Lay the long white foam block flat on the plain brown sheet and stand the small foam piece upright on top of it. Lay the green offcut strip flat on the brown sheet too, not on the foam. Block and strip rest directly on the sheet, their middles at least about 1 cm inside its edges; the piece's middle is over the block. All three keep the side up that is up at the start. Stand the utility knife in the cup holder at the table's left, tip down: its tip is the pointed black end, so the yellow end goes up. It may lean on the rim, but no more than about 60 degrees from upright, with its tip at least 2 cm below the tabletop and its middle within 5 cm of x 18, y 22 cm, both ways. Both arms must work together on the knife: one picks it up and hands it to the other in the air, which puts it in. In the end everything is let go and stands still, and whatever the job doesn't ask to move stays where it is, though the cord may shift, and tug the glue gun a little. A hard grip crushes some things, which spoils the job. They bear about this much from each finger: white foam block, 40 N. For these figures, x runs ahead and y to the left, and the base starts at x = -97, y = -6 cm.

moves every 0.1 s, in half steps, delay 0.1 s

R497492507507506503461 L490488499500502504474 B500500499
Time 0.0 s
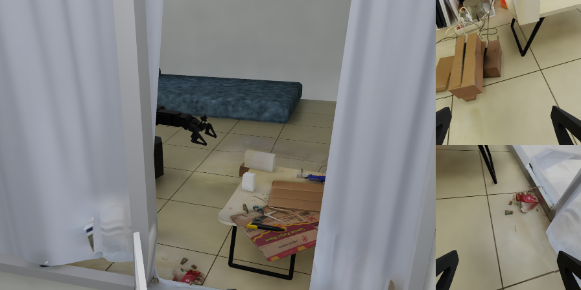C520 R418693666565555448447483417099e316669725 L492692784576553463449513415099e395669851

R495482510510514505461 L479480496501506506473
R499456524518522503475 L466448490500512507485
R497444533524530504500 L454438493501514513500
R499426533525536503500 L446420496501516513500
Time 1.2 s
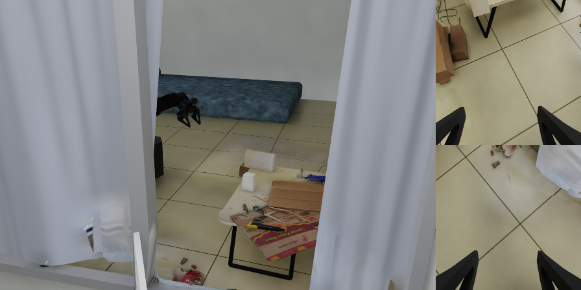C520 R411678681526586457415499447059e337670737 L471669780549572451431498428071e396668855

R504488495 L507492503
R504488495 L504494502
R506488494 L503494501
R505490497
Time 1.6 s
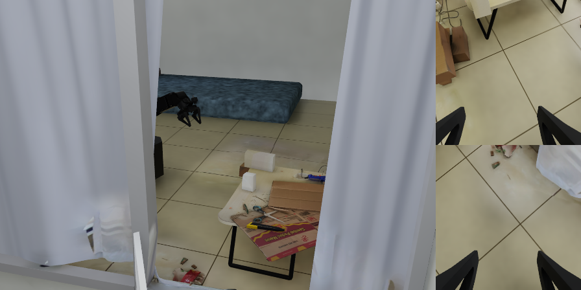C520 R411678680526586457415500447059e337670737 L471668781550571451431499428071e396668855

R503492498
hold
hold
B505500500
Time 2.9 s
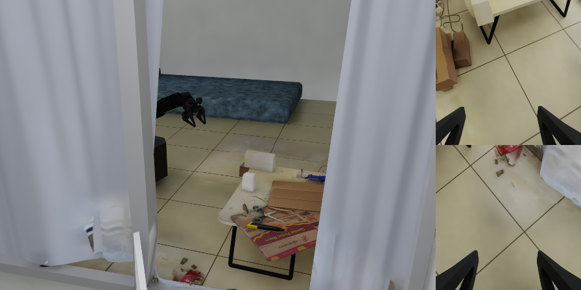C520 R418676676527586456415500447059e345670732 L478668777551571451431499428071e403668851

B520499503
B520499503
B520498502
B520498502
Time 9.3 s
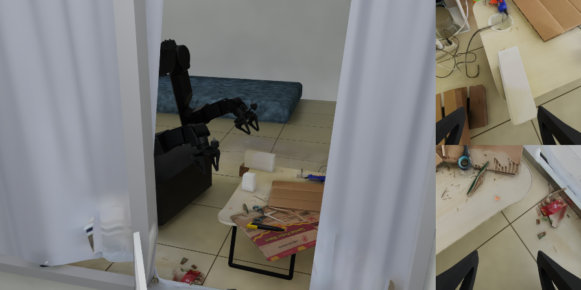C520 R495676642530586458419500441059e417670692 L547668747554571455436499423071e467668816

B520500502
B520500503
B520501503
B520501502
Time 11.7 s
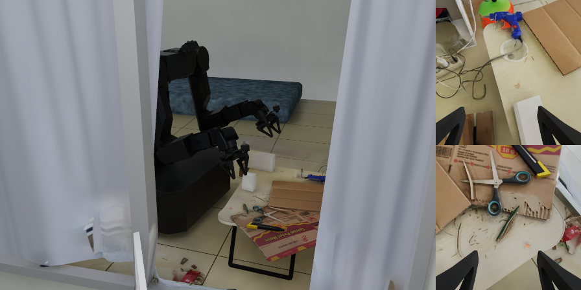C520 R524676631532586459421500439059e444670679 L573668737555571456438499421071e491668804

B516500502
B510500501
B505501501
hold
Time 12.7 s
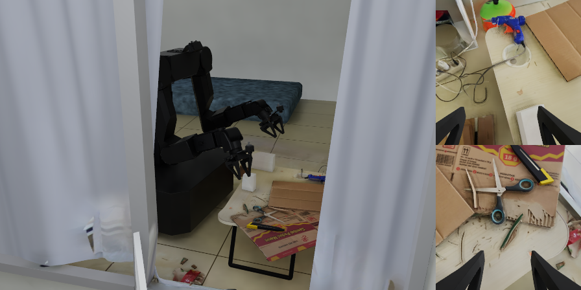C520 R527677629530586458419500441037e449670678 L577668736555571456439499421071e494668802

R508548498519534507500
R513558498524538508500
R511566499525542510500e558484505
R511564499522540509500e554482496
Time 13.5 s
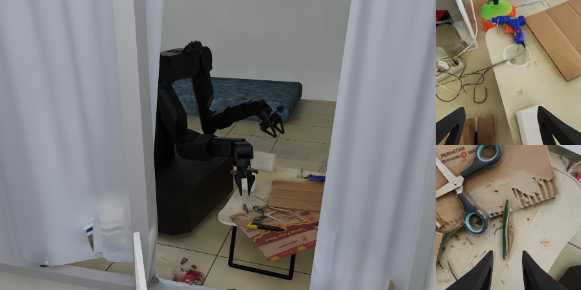C520 R528695626504595470401501488029e465666681 L577668736555571456439499421071e494668802

R505508506
R504502505
R504500505
R504500505
R506500504
R505500502
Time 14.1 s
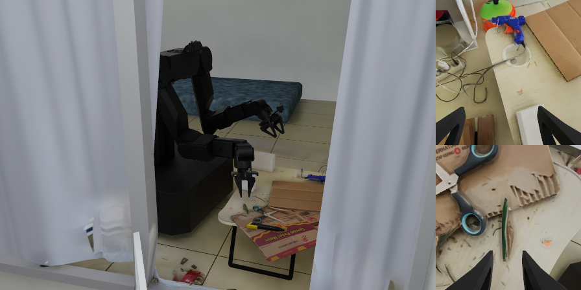C520 R528696627502596472401499489029e467665681 L577668736555571456439499421071e494668802

hold
hold
hold
R500518500
R499538498
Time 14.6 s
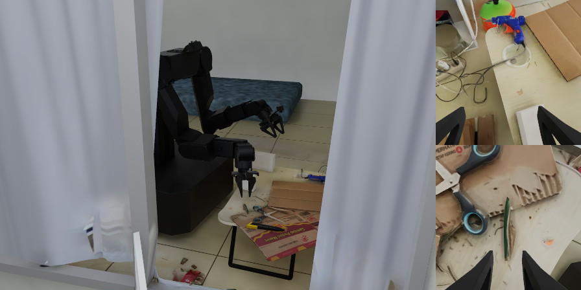C520 R529697627503596471401500489029e467665681 L577668736555571456439499421071e494668802

R496556502
R494562501
R492550502e485502478
R490536503e484502472
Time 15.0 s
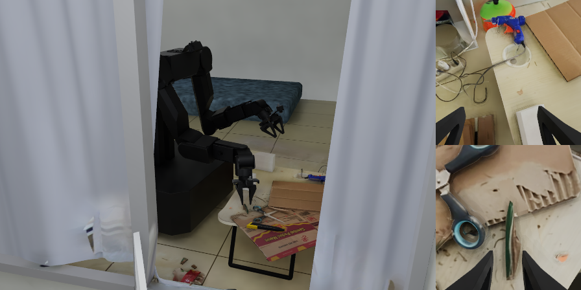C520 R530706627504596473401501490029e467665681 L577668736555571456439499421071e494668802

R489520487
R486524489
R486522493502502504495
R483522497503500505495e487502482
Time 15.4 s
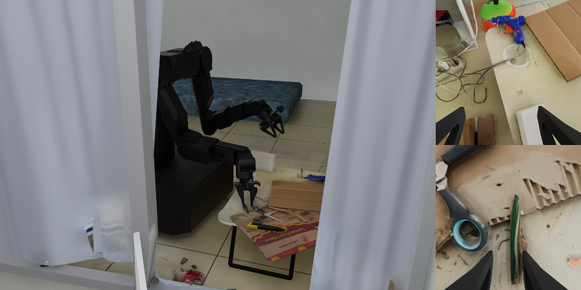C520 R531708627505596471401502490029e466665679 L577668736555571456439499421071e494668802

R483520497503500505494e487502482
R483520497501498506494
R483520501503498505494
R483520501503498505494
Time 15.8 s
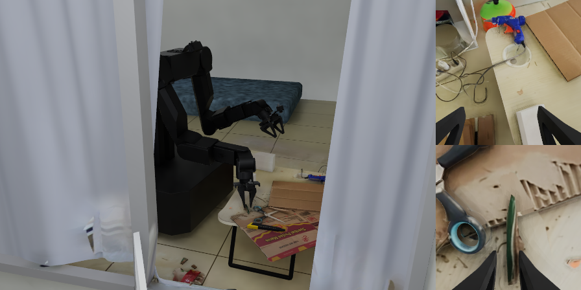C520 R531708626505596472400502491021e466665677 L577668736555571456439499421071e494668802

R483520501503498505494
R486520502503498505494
R486520502503498505494
R487520504503498505495
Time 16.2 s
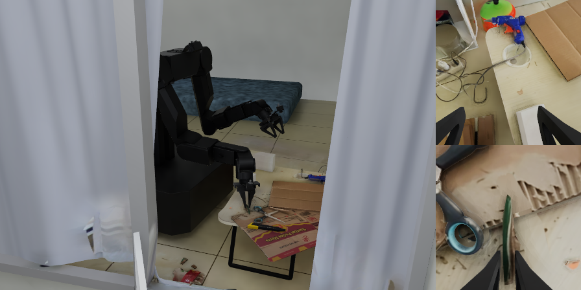C520 R530708625505596472400502491013e466665677 L577668736555571456439499421071e494668802

R487520504
R487520504
R487520504
R487498504
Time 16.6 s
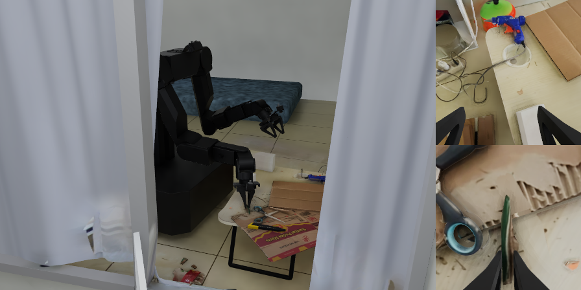C520 R530708625504596472400502491011e466665677 L577668736555571456439499421071e494668802

R487474504
R489460501
R493450490495500498500
R492470488495500498500e485502478
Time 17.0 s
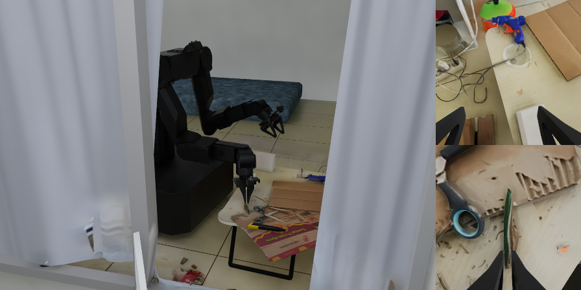C520 R530703628502597475401500490008e466665676 L577668736555571456439499421071e494668802

R500500500500500500500
R500500500500500500500
hold
R498496496
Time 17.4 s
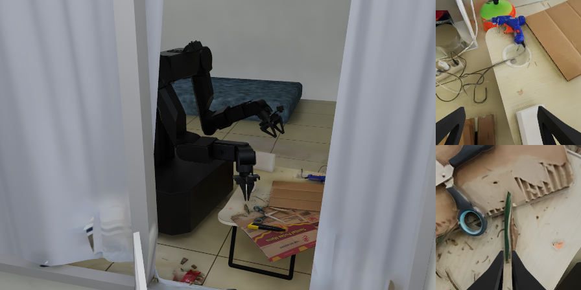C520 R530700627503597475400501491008e465665674 L577668736555571456439499421071e494668802

R498498496
R496512491496500502528
R492528484495500503528
R491536491499500503517
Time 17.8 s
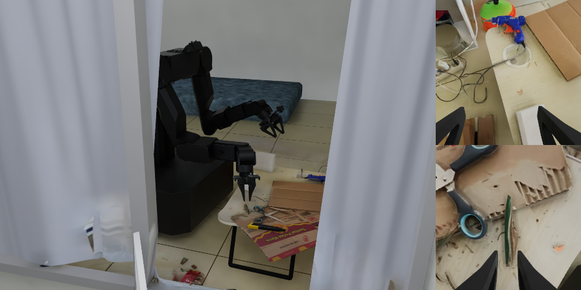C520 R530701626503596473400501491026e465665674 L577668736555571456439499421071e494668802

R491536495
R492522497
R492510497e489500487
R494504496e490500485
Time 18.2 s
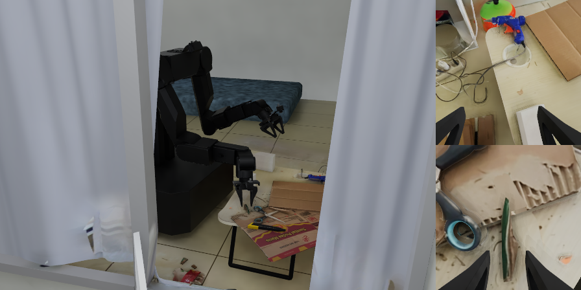C520 R530706626502596473400500491035e465665674 L577668736555571456439499421071e494668802

R495502494
R492502493
R492504493
R493502495
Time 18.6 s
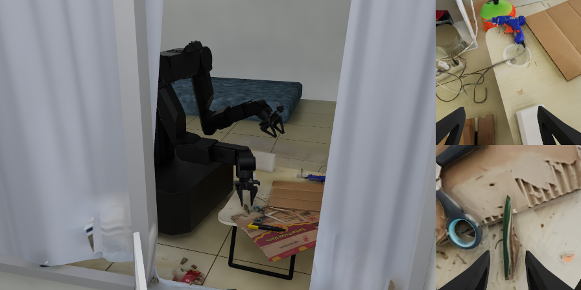C520 R530706626503596473400500491035e465665673 L577668736555571456439499421071e494668802

R496502497
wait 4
R496502502
hold
hold
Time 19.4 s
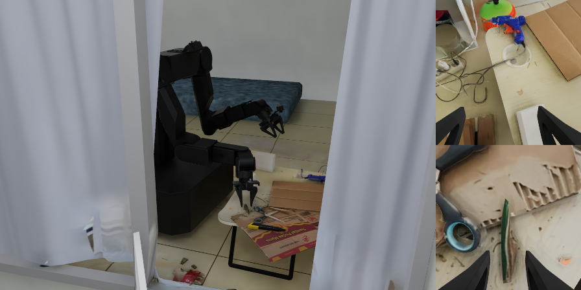C520 R529706625502596473400500491035e465665672 L577668736555571456439499421071e494668802

hold
hold
R500506500
R500514500
R497522504
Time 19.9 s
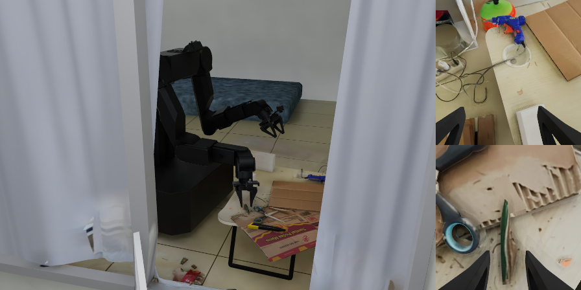C520 R529707625503596472400500491035e464665672 L577668736555571456439499421071e494668802

R495524504
R495516504503500501495e493500490
R496512506503500501495e493500490
R496512506502496504494
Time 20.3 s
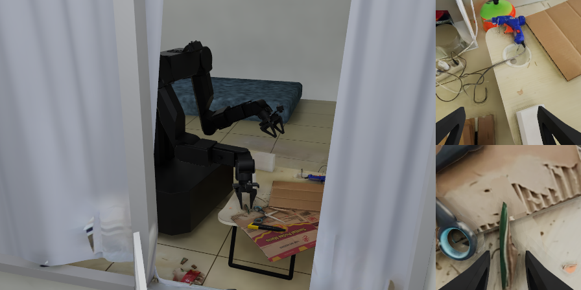C520 R529708624503596471400501492033e464665672 L577668736555571456439499421071e494668802

R496514511504498503494
R495512509504498503495
R496512511504498503494
R497512508504498503494
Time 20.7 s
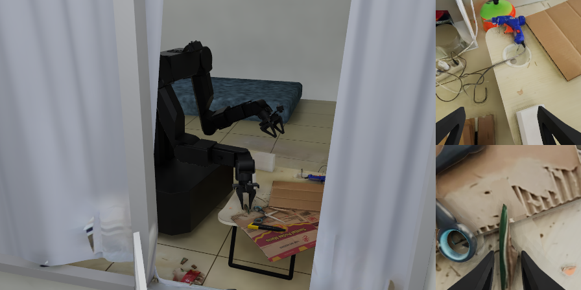C520 R529708624503596471400501491026e464665671 L577668736555571456439499421071e494668802

R497512508503498501494
R498512510503498501494
R496512511504500503494
R494512512504500503494
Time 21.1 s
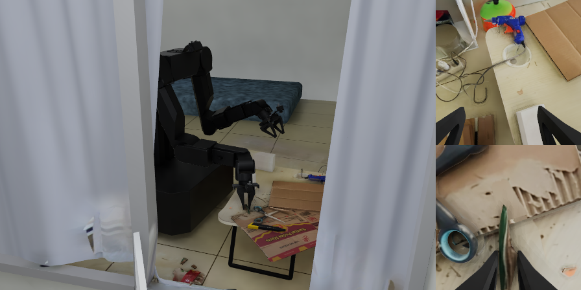C520 R529708624504596471400501491018e464665671 L577668736555571456439499421071e494668802

R495512507502500504494
R495512507502500504495
R495512507502498504495
R495512507504498503507
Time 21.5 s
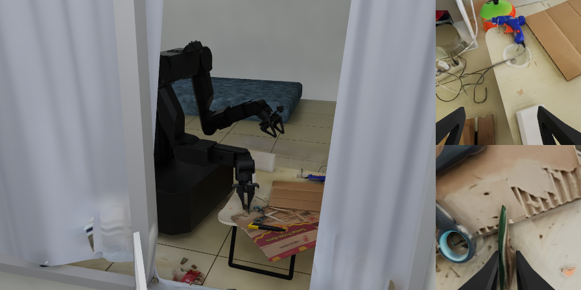C520 R529709624503596471400501491016e464665671 L577668736555571456439499421071e494668802

R495512509
R495512509
R495512509
R495512509
R495512509
R495512507
R495512507
R495512509
R495512509
R497512508
R495512509
R495512509
R496500506
R496490506
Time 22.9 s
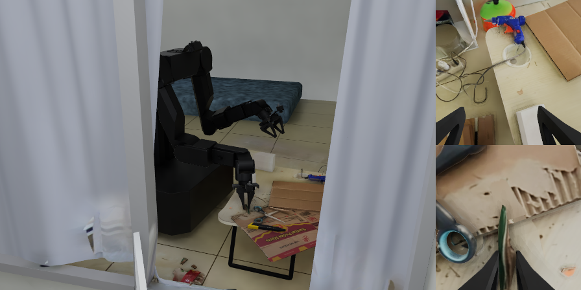C520 R529709624503596472400501491016e463665670 L577668736555571456439499421071e494668802

R498474505
R503456501
R506448490494502496500
R508444485493502495500e500494476
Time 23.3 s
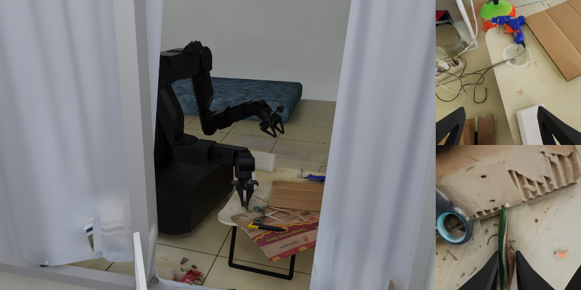C520 R528706627500597476401498490016e463665670 L577668736555571456439499421071e494668802

R509460487493500495500e499494479
R511470481491498495500
R509482491
R509482491
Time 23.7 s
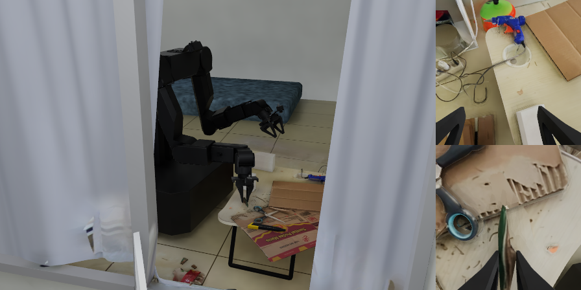C520 R528702627501597474401498490016e462664667 L577668736555571456439499421071e494668802

R509482491
R509482491496502495500
R507486492
R505490493
R506492495
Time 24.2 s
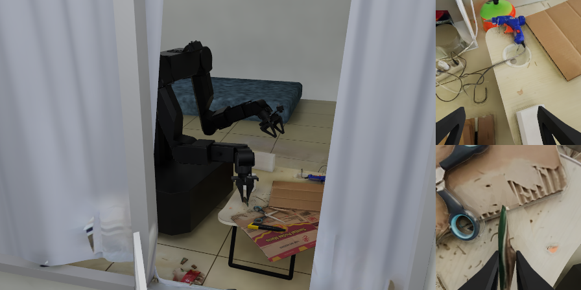C520 R528701626501596473400499490016e462664667 L577668736555571456439499421071e494668802

R505492496
R503496496
hold
hold
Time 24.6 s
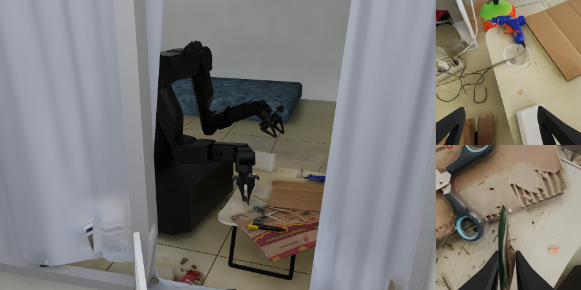C520 R529700626502596473400500491016e463664667 L577668736555571456439499421071e494668802

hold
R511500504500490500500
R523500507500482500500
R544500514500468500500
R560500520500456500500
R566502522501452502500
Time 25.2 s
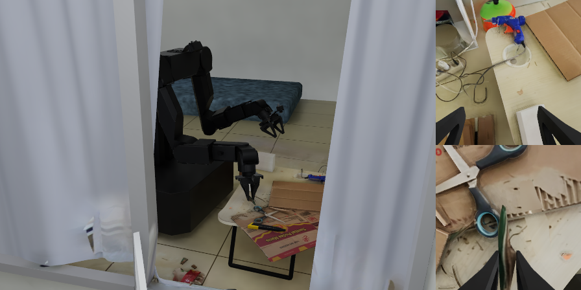C520 R536700627508596473404501473016e464663666 L577668736555571456439499421071e494668802

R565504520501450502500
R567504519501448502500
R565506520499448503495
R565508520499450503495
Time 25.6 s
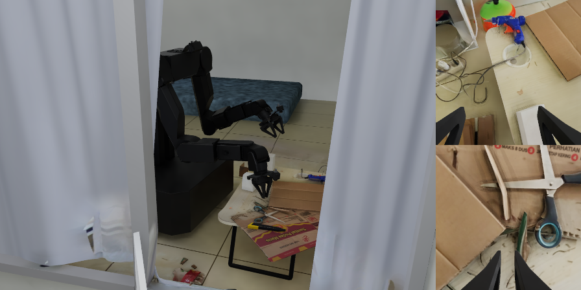C520 R550699631519596479421502439012e468660661 L577668736555571456439499421071e494668802

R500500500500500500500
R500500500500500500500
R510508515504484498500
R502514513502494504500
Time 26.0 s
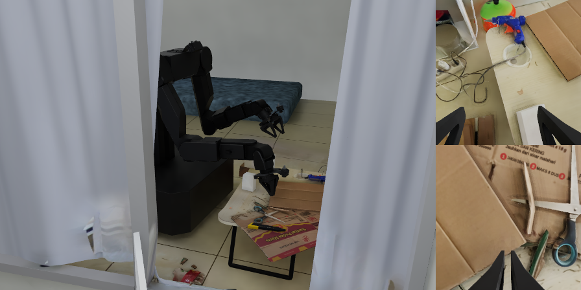C520 R556698632523595481430503429006e470658659 L577668736555571456439499421071e494668802

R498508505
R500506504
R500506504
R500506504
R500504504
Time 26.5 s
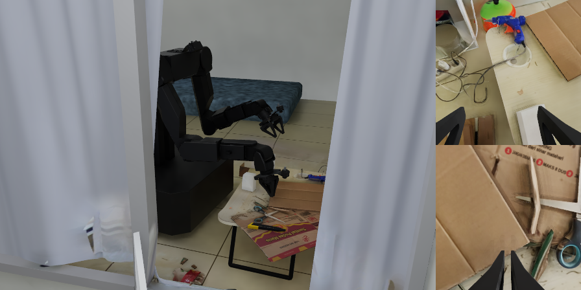C520 R556699633522596482430502428006e471658659 L577668736555571456439499421071e494668802

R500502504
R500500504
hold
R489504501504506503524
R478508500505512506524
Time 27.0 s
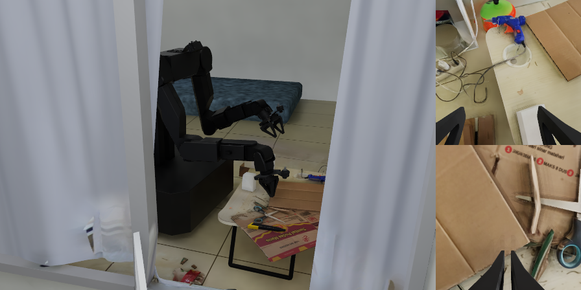C520 R556699633521596482430502428011e471658659 L577668736555571456439499421071e494668802

R464514499509520509513
R455518499511526510500
R451522504514526511500
R449526509514524511500
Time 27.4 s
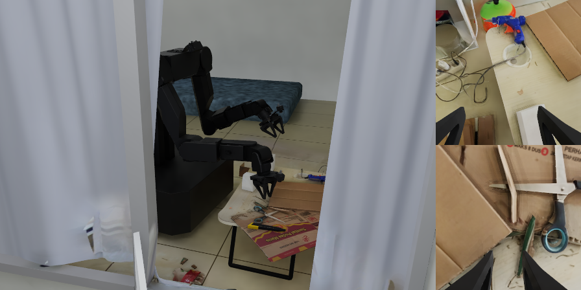C520 R549700631512598484420500440029e470658659 L577668736555571456439499421071e494668802

R460522508511520508500
R470516507510514506500e488504494
R484510508506508504500e492500493
R492506502
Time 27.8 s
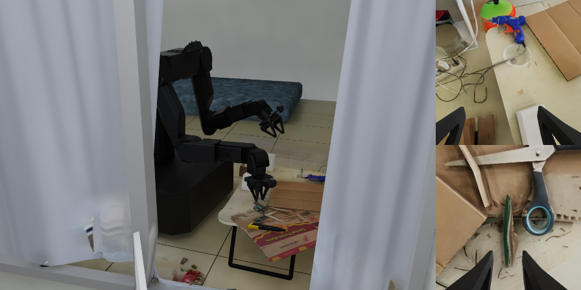C520 R543703633505599490413500450029e468659659 L577668736555571456439499421071e494668802

R491504495
R491504495
R492504497
R493504499
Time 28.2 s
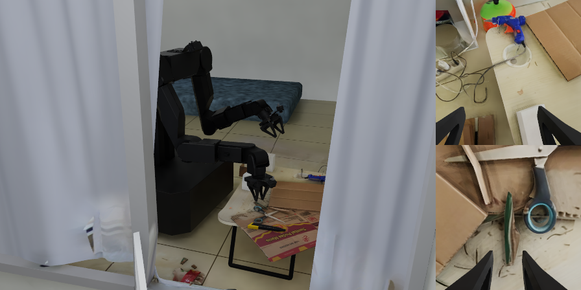C520 R543703633505599490413499450029e468659659 L577668736555571456439499421071e494668802

R493504499
R496506500
R496504500
hold
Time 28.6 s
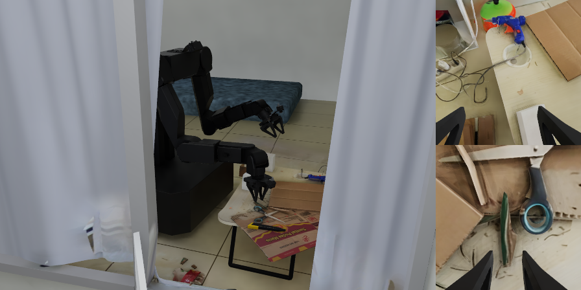C520 R542704632505599490413499451029e468659659 L577668736555571456439499421071e494668802

hold
hold
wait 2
R502508499
R502518499
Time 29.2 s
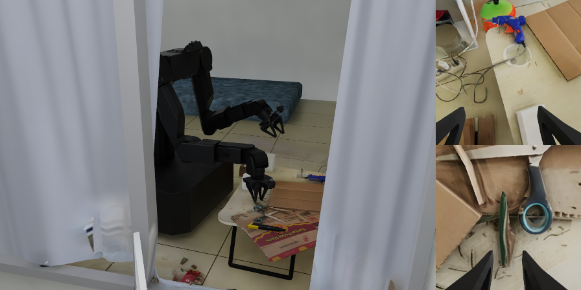C520 R542704632505599490413499451029e468659659 L577668736555571456439499421071e494668802

R498522501500498500500
R499524503
R497522504
R496520506
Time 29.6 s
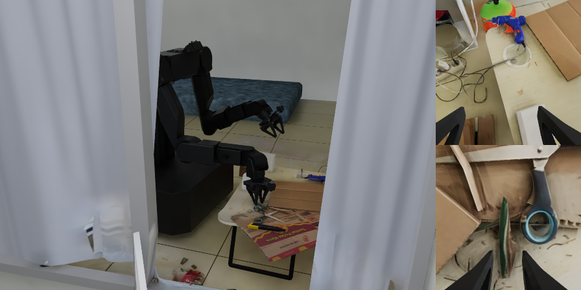C520 R542707632506599488414499449029e467659659 L577668736555571456439499421071e494668802

R498518505
R498518505e501496493
R499514507e501496493
R500500500500500500500 B500500500
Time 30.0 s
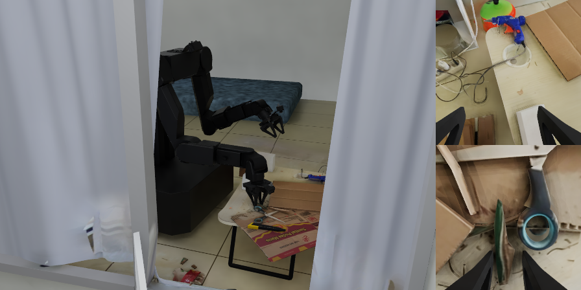C520 R542709631506599489413500451029e467659658 L577668736555571456439499421071e495668802

R500500500500500500500
R501490497
R500490500
R502492499
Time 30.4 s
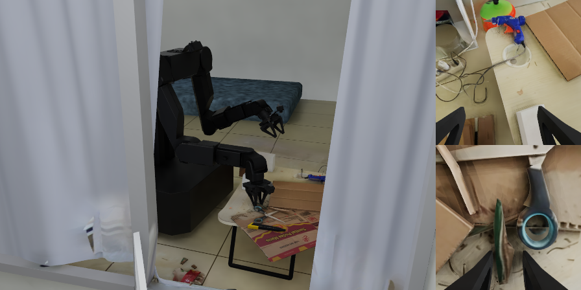C520 R542708631506599490413500451029e467659658 L577668736555571456439499421071e495668802

R501496497
hold
hold
hold
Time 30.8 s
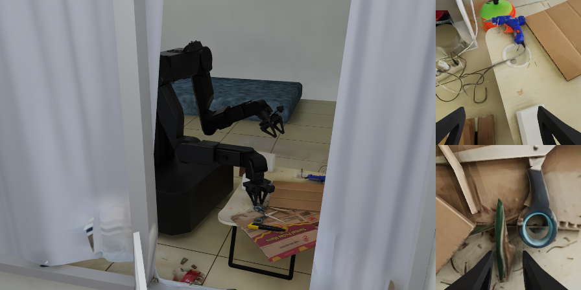C520 R542708631506599489413500451029e467659658 L577668736555571456439499421071e495668802

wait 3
R500502500501498502500
R502504504503496501500
R502504504
R502506504
R502508504
